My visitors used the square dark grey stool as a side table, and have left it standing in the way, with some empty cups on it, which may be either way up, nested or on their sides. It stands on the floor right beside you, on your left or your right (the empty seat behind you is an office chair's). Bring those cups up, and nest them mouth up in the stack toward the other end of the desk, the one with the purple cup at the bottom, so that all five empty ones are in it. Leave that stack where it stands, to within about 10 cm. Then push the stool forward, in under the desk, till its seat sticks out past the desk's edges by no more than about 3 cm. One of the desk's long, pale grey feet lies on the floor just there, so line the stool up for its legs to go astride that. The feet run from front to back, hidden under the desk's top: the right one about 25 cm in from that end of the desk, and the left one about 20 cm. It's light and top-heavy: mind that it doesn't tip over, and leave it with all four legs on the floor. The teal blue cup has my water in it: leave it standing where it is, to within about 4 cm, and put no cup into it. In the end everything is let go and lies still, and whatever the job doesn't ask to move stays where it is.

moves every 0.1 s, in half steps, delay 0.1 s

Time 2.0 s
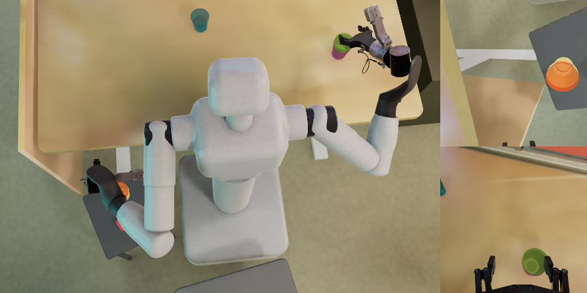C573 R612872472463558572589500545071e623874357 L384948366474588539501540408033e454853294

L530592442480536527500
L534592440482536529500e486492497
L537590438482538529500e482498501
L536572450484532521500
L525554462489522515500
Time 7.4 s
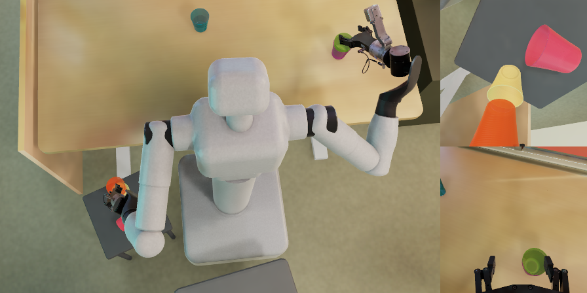C573 R612872472463558572589500545071e623874357 L392973351461584537452516414003e447851294

L542480525520528477498
L554470528522536472498
L562462533526542468498
L566454531527544466498e457482507
L568450529526544468498e459490509
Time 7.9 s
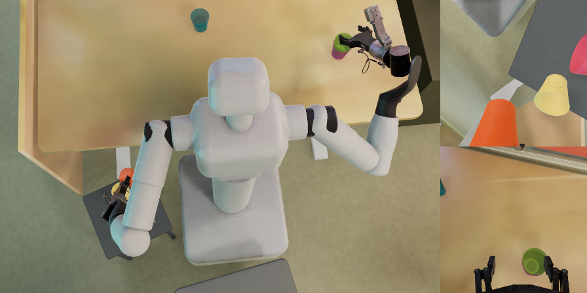C573 R612872472463558572589500545071e623874357 L407965361498578563437548439003e437844295

L570440533526544470498
L576434534522546468498
L582426536520548469498
L581420538522548474498e457492519
L585414550520548475498e460494519
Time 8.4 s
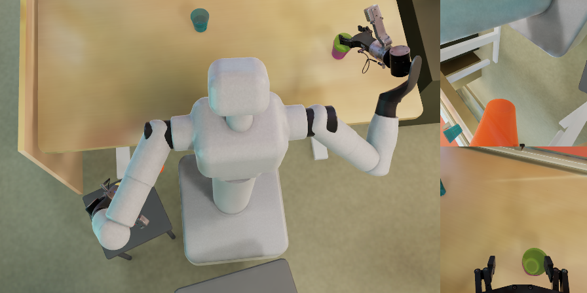C573 R612872472463558572589500545071e623874357 L427947370547555569438576481003e425841299

L578410562520546479498
L577412578521546485498
L576420586519544491498
L571430603518542499498
L566442615520540507498
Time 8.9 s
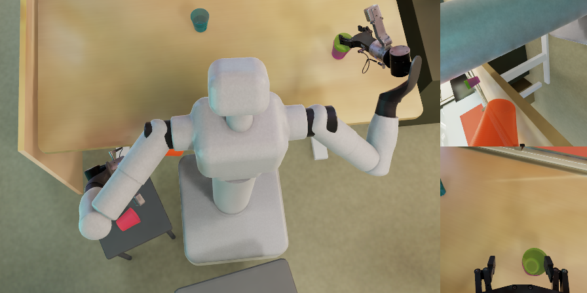C573 R612872472463558572589500545071e623874357 L447926388578537551449585516003e412841307

L559456625519538515498
L555464628519536519498
L549468628518532527498
L543472625518528533498
L534474613519526538498
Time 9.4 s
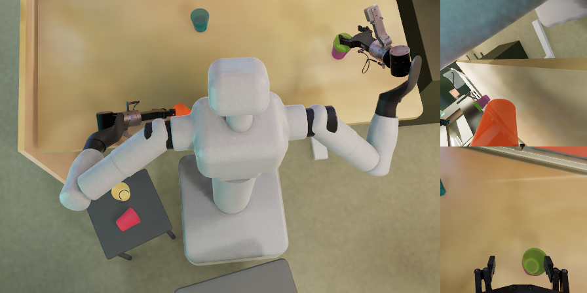C573 R612872472463558572589500545071e623874357 L460918420583547532444571543003e397849329

L524476604521522542498
L515478591521518544498
L510480585521518544498e488514585
L508486581523516546498e504540577
L506490579523514548498
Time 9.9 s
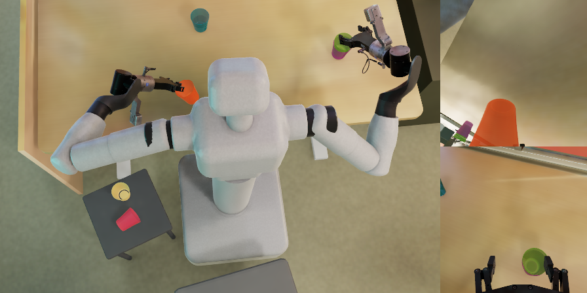C573 R612872472463558572589500545071e623874357 L463915443564572528431537562003e389851354

L512504559519512536498
L513520545516510525498
L507536521505506514498
L503540508e497494518
L500530502e491482509
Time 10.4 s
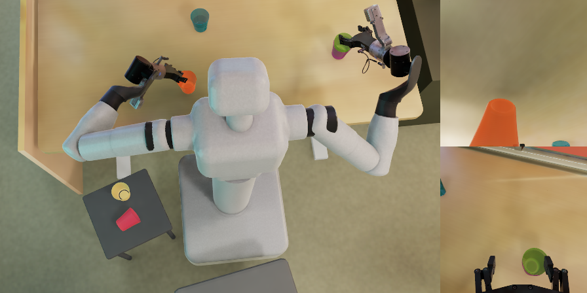C573 R612872472463558572589500545071e623874357 L464920454546582533430511571003e392861365

L494520500
L498508502502500500530
L498504502502500500530
L496504500500500502523
L498502500500500502506
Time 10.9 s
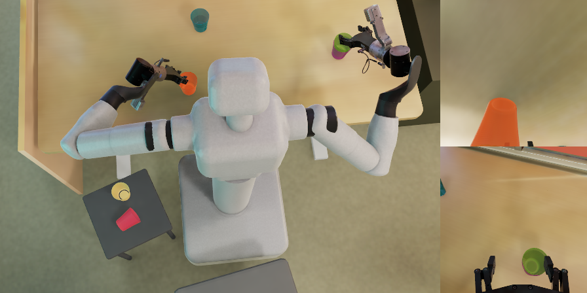C573 R612872472463558572589500545071e623874357 L464923454546582533430511571029e391859366

hold
hold
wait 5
L500494500
L500486500
L500466502498498496500
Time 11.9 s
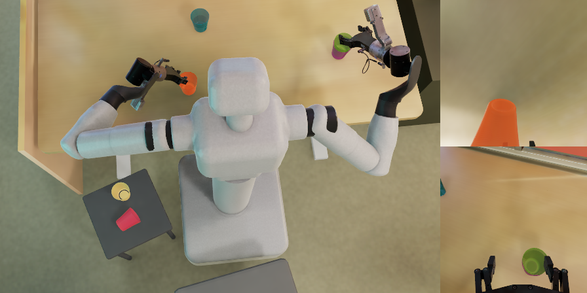C573 R612872472463558572589500545071e623874357 L464923454546583533430511571032e391859367

Re511482487 L500450504498498494500
Re513478485 L510448497491496481500e488472499
R504504498 L525454486484492469500e488472493
L530470478479488456500
L536478471474486448500
